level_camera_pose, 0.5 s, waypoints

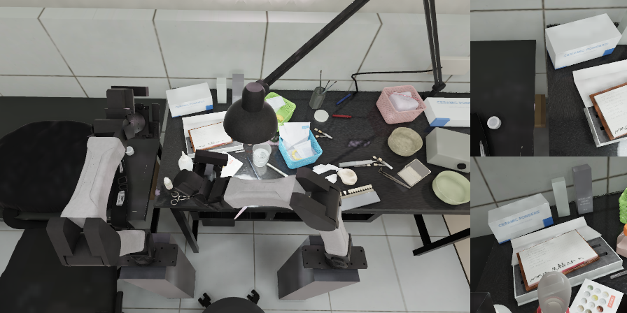R -88 816 456, -2 31 95, 98 21 -4, 36. L -274 718 519, 0 69 72, 100 1 -2, 74. Camera 929, 1 86 51, 100 -1 0
R478704364498531595598521496036 L432679380500569572600501498074

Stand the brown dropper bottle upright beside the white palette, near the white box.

R475715375464537585592498540000
